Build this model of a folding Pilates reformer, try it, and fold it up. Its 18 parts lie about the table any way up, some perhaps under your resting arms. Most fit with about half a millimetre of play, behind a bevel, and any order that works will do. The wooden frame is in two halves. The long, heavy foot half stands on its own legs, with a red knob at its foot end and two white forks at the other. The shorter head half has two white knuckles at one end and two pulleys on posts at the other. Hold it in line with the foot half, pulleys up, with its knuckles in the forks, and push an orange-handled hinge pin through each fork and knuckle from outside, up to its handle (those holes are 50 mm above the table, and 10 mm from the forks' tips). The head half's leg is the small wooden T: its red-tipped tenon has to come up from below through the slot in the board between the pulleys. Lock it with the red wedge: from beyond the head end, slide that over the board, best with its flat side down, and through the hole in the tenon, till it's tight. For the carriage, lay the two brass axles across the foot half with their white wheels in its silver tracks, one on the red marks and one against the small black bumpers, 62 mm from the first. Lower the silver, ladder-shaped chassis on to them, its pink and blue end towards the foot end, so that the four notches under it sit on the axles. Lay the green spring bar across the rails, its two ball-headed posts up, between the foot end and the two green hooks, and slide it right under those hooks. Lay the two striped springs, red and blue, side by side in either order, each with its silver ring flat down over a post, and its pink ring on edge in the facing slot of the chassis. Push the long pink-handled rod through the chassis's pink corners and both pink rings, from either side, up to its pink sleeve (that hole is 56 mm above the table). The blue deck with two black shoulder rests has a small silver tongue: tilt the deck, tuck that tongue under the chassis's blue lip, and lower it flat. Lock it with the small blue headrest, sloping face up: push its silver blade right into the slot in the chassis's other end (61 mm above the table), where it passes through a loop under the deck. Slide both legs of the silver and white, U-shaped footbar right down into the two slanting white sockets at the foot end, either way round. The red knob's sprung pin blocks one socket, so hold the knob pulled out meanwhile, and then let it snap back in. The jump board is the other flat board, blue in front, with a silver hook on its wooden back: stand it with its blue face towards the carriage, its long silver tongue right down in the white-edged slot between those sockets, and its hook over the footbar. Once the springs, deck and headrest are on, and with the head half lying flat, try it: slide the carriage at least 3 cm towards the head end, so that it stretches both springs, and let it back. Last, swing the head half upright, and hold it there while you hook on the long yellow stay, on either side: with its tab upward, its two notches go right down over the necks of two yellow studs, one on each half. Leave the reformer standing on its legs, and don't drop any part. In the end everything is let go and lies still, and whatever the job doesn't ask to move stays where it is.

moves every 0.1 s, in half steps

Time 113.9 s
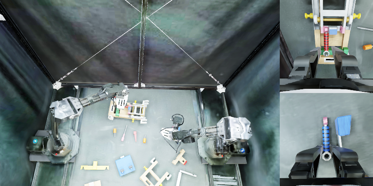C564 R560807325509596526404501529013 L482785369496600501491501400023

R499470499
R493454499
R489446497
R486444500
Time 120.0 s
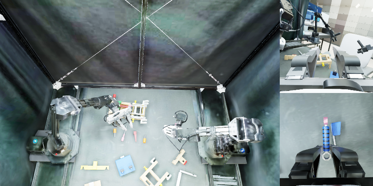C564 R562791326509595530405500530013 L493752319557488419418478446030

R523408540531502494490
R499426547540498492490
R476446549542494492490
R459458549545490492490
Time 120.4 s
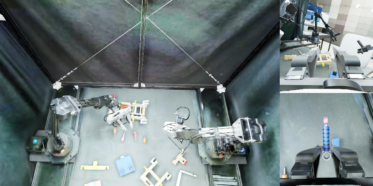C564 R561779334512585551404497528013 L493752319557488419418478446030

R452464548545490492490
R445460544545490494490
R442458538545490497490
R436454532545488500490
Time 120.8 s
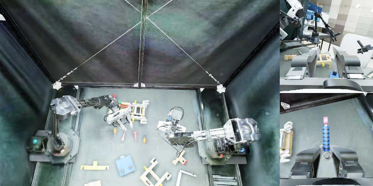C564 R551771342510566574402492519013 L493752319557488419418478446030

R434454527544488501490
R429452520544488504490
R428448513545486506490
R425448504544486510490
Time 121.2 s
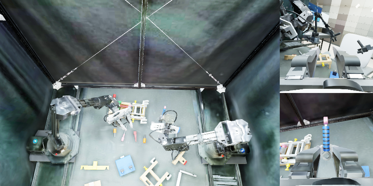C564 R540765344503548588401486510013 L493752319557488419418478446030

R424446497544484513490
R424446489542484514490
R422446484542484514490
R426448477541484516490
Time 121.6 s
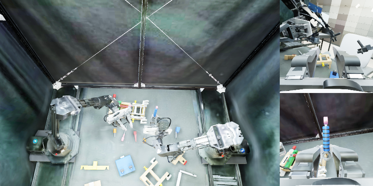C564 R527756342491525596403478496013 L493752319557488419418478446030

R429448472540482517490
R449462477527486513490
R452462472525486514490
R448460467528484517490
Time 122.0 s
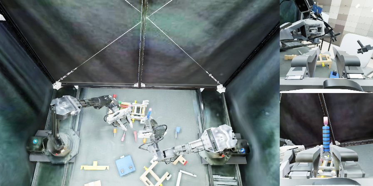C564 R517750337480506598406472483013 L493752319557488419418478446030

R458464469523488514490
R456466462523486517490
R452460455525484520490
R459468462521486516490
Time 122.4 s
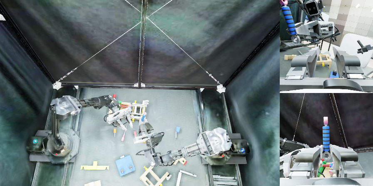C564 R509745331472491596411466471013 L493752319557488419418478446030

R460470455521484516490
R458466446525482520490
R466470455520486517490
R468496453520486511490
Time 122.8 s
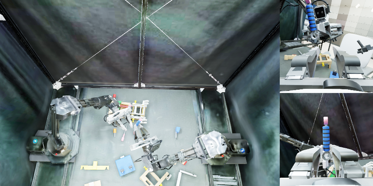C564 R502742323465477591417463458013 L493752319557488419418478446030

R465520448524486507490
R469524452523488506490
R480534466517492500490
R489536480514496497490
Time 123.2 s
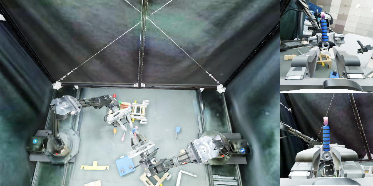C564 R498748316459466585420469449013 L493752319557488419418478446030

R493538487511500494490
R496532490508500497490
R497522489507500499490
R497516492
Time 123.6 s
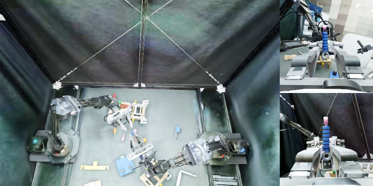C564 R497755314458464583419475448013 L493752319557488419418478446030

R500510494506500500490
R500508494
R500508494503500500490
R501508496503500500490
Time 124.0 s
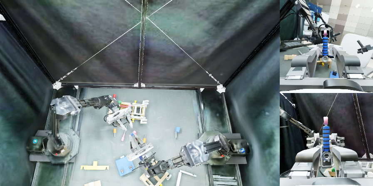C564 R496758314457463582418477447013 L493752319557488419418478446030

R500508494
R501504496
R501496496
R501492499
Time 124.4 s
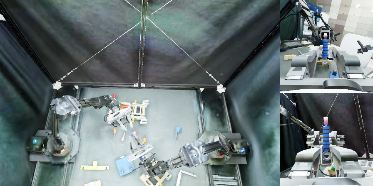C564 R496759313457462582418478447013 L493752319557488419418478447030

R501492499
R501494499
R500494500
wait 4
R501496501
R501496499
R501496501
hold
L508500489
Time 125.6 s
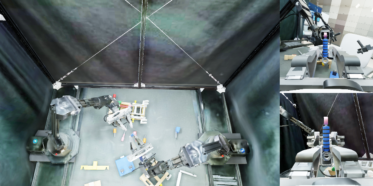C564 R497759313457462582418478447013 L493752319557488419418478446030

L517500480
L521498473503500500500
L521498470
L518496476
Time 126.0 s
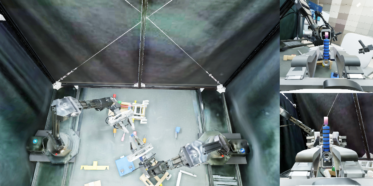C564 R497759313457462582419477447013 L496753315557489419419478446030

L511494486
L510492487
L510492487
L511492483
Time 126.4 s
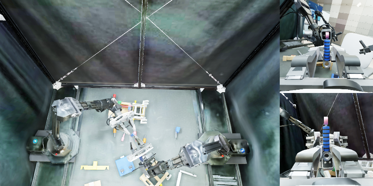C564 R497759313457462582419477447013 L498753314557489419419478446030

L511490483
L508490486
L507490487
L504492490
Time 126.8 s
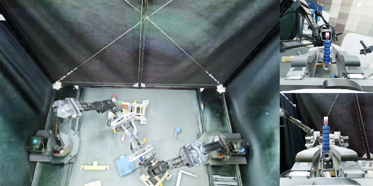C564 R497759313457462582419477447013 L499753312557489419419478446030

L503490494
L503490497
L501490496
L501492496
L501490496
L501492499500500500475
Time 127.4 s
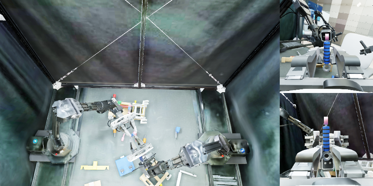C564 R497759313457462582419477447013 L499752311557489419419478446024

L501496499500500500475
L500498500501500499487
L500500500500500500493
L500500500500500500493
L501500501501500499493
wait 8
R500502500501500499517
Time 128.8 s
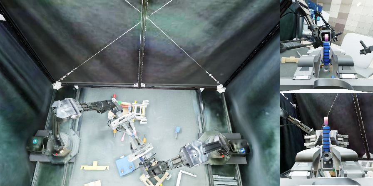C564 R497759313457461582419477447014 L500752311557489418419478446013

R500500500501500499517
R499500499501500499513
hold
hold
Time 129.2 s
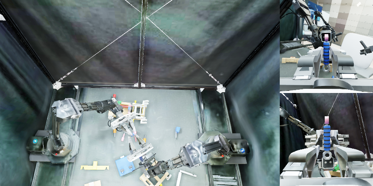C564 R497759313457461581419478446029 L500752311557489418419479446013

hold
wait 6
R506504489
R513510479499500501500
R525518460496502499500
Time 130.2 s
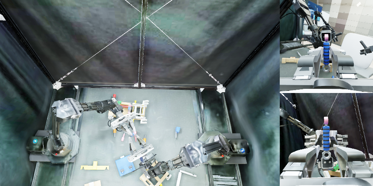C564 R498759312458462582418477447029 L500752311557489418419479446013

R537526449493504496500
R545524472486512489500
R548516497479518482500
R549504521472522477500
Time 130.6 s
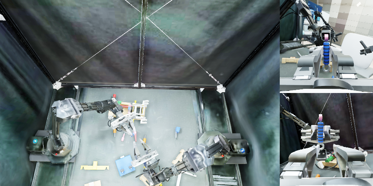C564 R505762308462472588412480456029 L500752311557489418419479446013

R549500527470522476500
R549502524467520476500 L496518496506504514490
R551506517466518477500 L493532490513510527490
R551508509465514479500 L489540492517510537490
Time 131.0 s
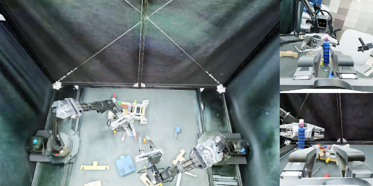C564 R513763312471495596405487471029 L498756310554498416419472448013

R551512506465512479500 L487538496521510535490
R552516501463510477500 L489540503523508534490
R554516497462508479500 L490540507524506535490
R552520490460506480500 L490542513524502535490
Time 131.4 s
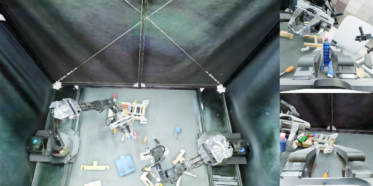C564 R522765313479520596402495480029 L496765309547520414424459449013

R552520487460506480500 L489540520525500534490
R552520479460502480500 L487540524528498534490
R551522475459500482500 L487538530530496533490
R551522469460500483500 L487538538531494531490
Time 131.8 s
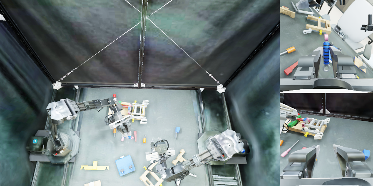C564 R531768310485545588402503482029 L492773312540542419434452443013

R550522465459498484500 L487536544531492531490
R550520459459496484500 L489534551533490530490
R547520456458494486500 L490532555533488527490
R547518453456492487500 L491528562535486524490
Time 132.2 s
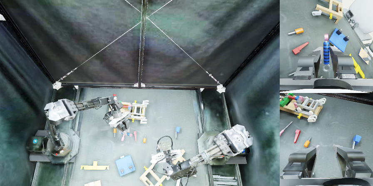C564 R539771304488567574403507478029 L489780319533563430447451431013

R545516449458492489500 L491526568537484523490
R544512445458490491500 L493520572538482521490
R542512441458490491500 L494516576538480518490
R542508438456488493500 L493510581538480516490
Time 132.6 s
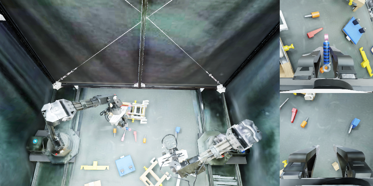C564 R547772295489584553405506471029 L487785329528580447461459417013

R541506436458488494500 L494506585540478514490
R538502434458486497500 L497498588540478511490
R537500432458486497500 L499494592541476510490
R537496432458486497500 L500486593541476507490
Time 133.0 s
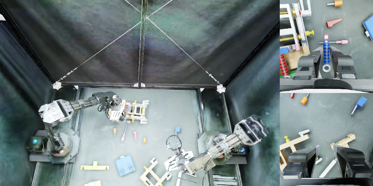C564 R554771284487595528407498462029 L485787342525592469476475406013

R535492434459486499500 L501482592541478504490
R524496453473490499500 L504482569530484501490
R520496458477492500500 L504488558524488499490
R520496458477492500500 L504494555523486497490
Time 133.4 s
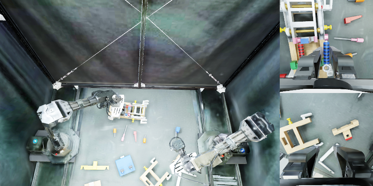C564 R558768275485598508410490457029 L484787354524596488486491401013

R518494459476492501500 L506494554521488496490
R514498466482492501500 L504494544517490497490
R510498470486494500500 L501502530511492497490
R509498475489496500500 L503504520508496497490
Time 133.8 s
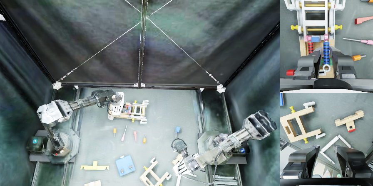C564 R560766272483599499412484456029 L485787358525597495489498401013

R509500477490496499500 L501510513
R509502477490494499500 L501512510
R509502477490494499500 L500514508
R507502479489496500500 L500516508
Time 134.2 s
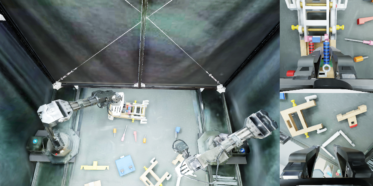C564 R562765269483598493413481454029 L485789358526597496490499401013

R506504483492498500500 L500512508
R501504487 L500510508
R500506492 L499506507
R501508493 L500504506
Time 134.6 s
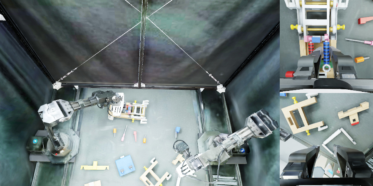C564 R563764268482598490413479455029 L485790358526597496490499401013

R500510494 L501502507
R499510493 L501500507
R500508494 L500502506
R500508497 L500500506
R500504497
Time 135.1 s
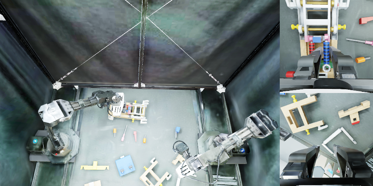C564 R562765267482598489413479454029 L485791359526597497490499400013

L500498503
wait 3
L500498500
L497496503500500497490
L497494503
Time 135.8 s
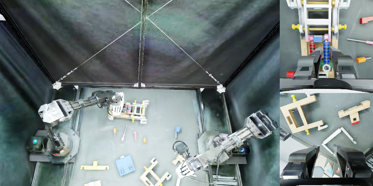C564 R562765267483598490413480454029 L485791360526596497490499400013

L497492503500500494490
L497492500
L499492499
L500498497
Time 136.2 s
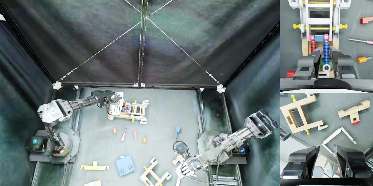C564 R562765267483598490413480454029 L484790360528596497491499400013

L500500497
L500502497
L499506496
L500506497
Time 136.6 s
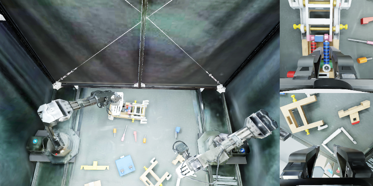C564 R562765267483598490413480454029 L485791360528596497491500400013

L499508499
L499514496
L497518497
L500522494
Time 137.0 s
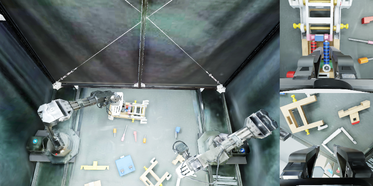C564 R562765267483598490413480454029 L484792360528596497491500400013

L500500500
L500500500
hold
hold
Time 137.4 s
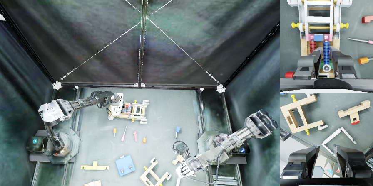C564 R562765267483598490413480454029 L484793360528596497491500400013

hold
L501502496
hold
L501504496
L500508497
L501508499
L501512499
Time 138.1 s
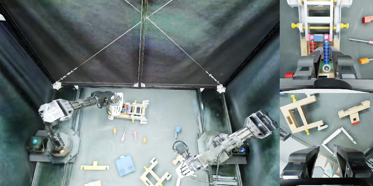C564 R562765267483598490413480454029 L484793360528596497490500400013

L499514499
L500514497
L499514499
L499516496
